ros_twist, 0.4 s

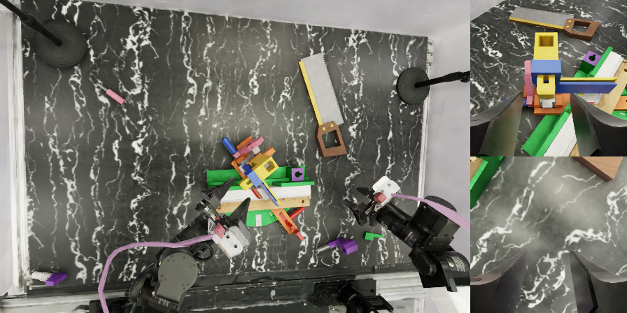R 314 -270 74, 46 39 -79, 66 -75 1, 47. L 350 72 183, 62 -77 -17, -78 -63 -2, 50. Camera 458 179 723, -6 -18 -98, 2 -98 18

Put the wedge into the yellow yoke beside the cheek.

right_twist: {linear: {x: -0.083, y: -0.084, z: -0.012}, angular: {x: -0.37, y: 0.16, z: 0.33}}
right_gripper: {position: 0.047}
left_twist: {linear: {x: 0.000, y: 0.000, z: 0.000}, angular: {x: 0.00, y: 0.00, z: 0.00}}
left_gripper: {position: 0.052}
